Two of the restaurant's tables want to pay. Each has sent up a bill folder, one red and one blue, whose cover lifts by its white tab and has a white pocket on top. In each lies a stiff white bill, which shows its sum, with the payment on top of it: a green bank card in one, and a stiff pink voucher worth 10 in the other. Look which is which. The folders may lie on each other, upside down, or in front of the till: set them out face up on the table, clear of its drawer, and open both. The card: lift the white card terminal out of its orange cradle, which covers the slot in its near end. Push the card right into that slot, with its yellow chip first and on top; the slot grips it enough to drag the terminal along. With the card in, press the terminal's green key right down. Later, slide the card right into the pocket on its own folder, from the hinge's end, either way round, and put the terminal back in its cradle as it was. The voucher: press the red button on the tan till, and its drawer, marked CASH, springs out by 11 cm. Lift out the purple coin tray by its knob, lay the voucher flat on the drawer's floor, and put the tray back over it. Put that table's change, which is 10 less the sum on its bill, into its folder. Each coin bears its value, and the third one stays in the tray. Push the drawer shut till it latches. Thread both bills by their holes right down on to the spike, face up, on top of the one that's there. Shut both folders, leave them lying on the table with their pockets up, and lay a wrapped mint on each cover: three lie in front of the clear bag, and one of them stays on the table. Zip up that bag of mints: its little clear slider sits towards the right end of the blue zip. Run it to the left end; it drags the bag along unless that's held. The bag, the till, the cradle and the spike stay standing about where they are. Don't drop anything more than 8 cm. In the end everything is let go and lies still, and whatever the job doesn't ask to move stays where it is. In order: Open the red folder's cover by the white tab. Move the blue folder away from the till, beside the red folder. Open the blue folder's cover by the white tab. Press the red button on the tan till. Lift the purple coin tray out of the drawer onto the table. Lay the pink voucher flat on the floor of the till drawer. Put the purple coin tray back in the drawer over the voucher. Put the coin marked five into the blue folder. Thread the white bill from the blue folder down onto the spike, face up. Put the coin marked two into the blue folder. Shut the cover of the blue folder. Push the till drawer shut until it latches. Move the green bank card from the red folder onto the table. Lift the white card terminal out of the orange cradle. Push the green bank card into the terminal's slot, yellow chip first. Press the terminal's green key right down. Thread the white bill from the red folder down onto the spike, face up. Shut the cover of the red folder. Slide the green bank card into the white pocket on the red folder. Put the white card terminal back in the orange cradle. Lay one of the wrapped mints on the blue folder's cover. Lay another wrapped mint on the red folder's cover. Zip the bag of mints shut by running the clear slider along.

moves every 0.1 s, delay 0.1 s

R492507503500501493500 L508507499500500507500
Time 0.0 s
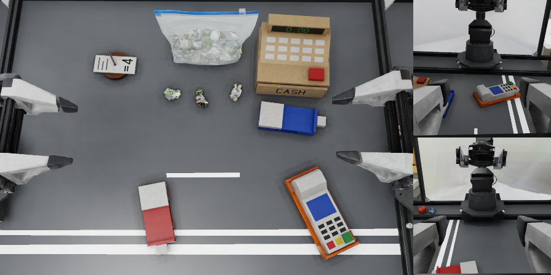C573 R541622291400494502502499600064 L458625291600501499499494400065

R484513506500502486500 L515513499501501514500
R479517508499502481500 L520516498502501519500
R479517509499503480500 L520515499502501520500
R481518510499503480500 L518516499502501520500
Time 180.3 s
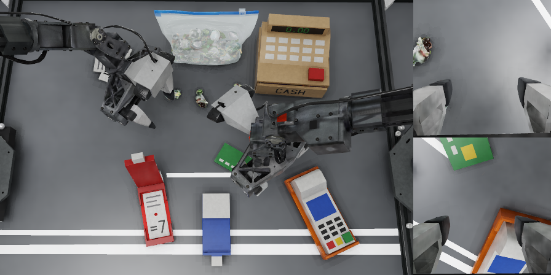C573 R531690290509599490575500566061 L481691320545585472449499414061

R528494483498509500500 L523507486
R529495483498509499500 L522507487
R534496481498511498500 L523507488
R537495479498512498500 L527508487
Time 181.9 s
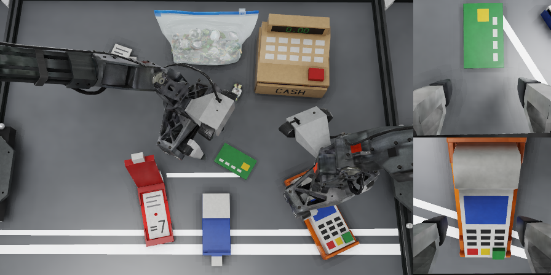C573 R553691277506599485591500542064 L505697306545585472449499414061

R504502499 L507502497
R504502499 L505502498
R504502499 L504501500
R504502499 L502501501
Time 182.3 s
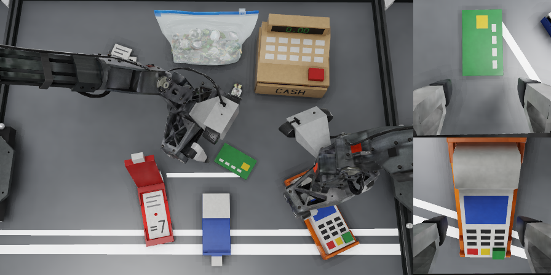C573 R553691277506599485591500542064 L506697305545585472449499414061

R503502499
R502502499
R502502499 L502501501
R502501499
R502501500
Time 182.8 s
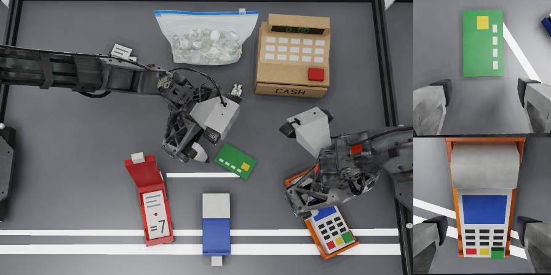C573 R553692277507599485591500542064 L507697305545585472449499414061

hold
R502501500
hold
R502502500
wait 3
R501513502499501499500 L503506497
R500523504 L506510495
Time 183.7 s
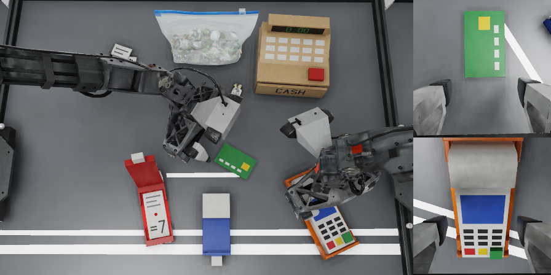C573 R553692277507599485591500542064 L507698305545585472449499414061

R501524505500502499500 L506511495
R501521505 L507511494
R501519502500500499500 L509510495
R501516501 L508509496
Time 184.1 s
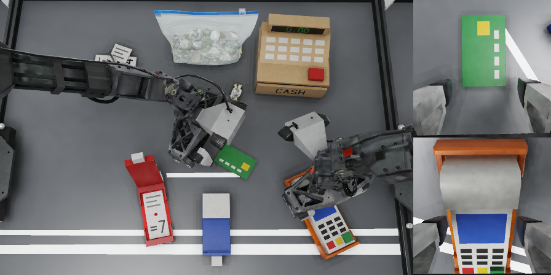C573 R554699277507599485591500541064 L509701304545585472449498414061

R502510501 L503509497499500500500
R502505501 L499508498
R501502501 L497507500
R500500501 L497508500
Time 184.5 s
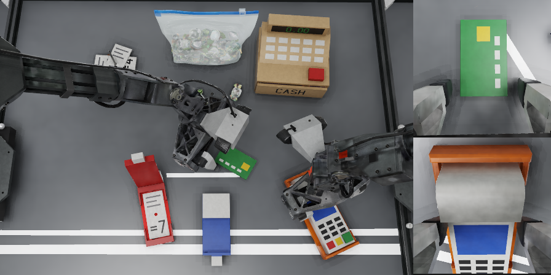C573 R554702277508598484591500542064 L511704302545585472450498414061

R498499501500500501500 L496510500
R498499501500500501460 L495509499
R498499501500500501460 L495506499
R499499501500500500460 L494507500
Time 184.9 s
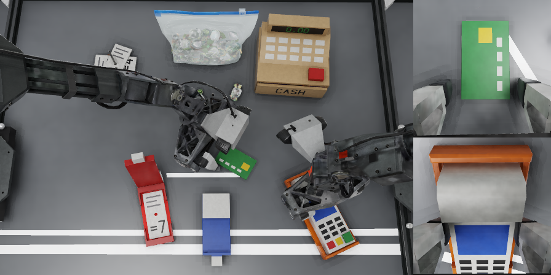C573 R554702277508598484591500542055 L512705302546584472450498413061

R499499502500500500460 L494506500
R498499501500500500460 L494506499
R498499501 L496505501
R498499502 L499503500
L497504501
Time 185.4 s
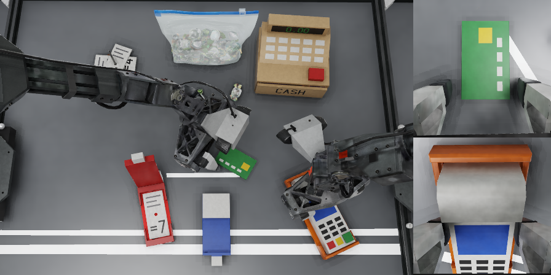C573 R554702277508598484591499542055 L512705302546584472450498413061

R498499502 L498503500
R498499501 L497503500500501501460
R498499501 L498503500501501501460
R498500501 L497504501501500501460
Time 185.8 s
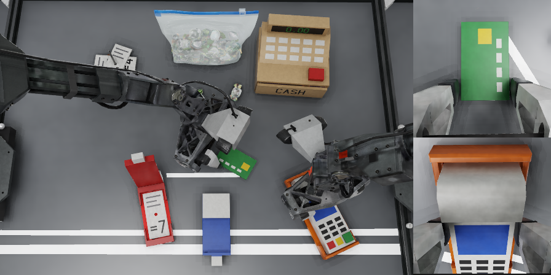C573 R554702277508598484591499542055 L512705302545584471450498414048

R498499502 L498503502500500501460
R498499501 L497504501500500501460
R498499501 L497504501500500501460
R499500502 L497503501
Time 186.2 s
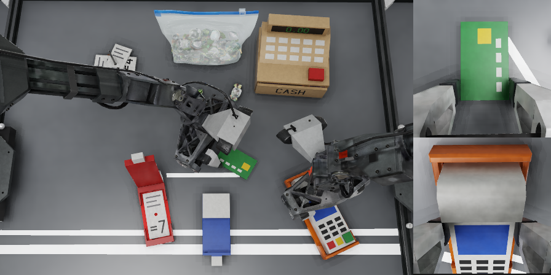C573 R554702277508598484591499542055 L512705302545585472449498414045

L497504501
R498499501 L497503502
R498499502 L497503502
R499499502 L497504501
R498499501 L498503500
R498499501 L498503500
R498499501 L497503499
R498499501 L498503500
R498499501 L497503500
R498499501 L497503500
R498499501 L497503500
R499500502 L497503500
R498499501 L497503500
R498499501 L497503501
L497504501
R498499501 L497503500
R498499501 L497503500
R498500502 L497503500
R496487502500501501490 L499490500501500499490
R494474502 L501477501
R492471502500496503490 L499464503
R492476501501491504490 L498452504
R493483500501491504490 L501453505501501496490
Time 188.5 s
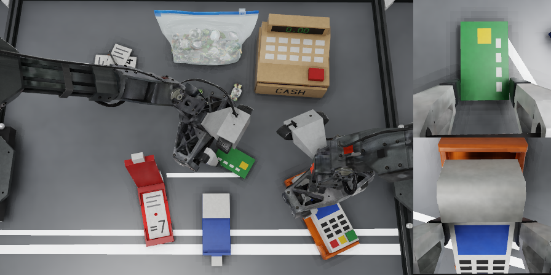C573 R553697278508598484590499543055 L511703302544586472450497414045

R493490500501489503490 L494455506501501496490
R493495500500487503490 L487453506500502497490
R493497500500485503490 L479452505
R494498499500490502490 L484465505
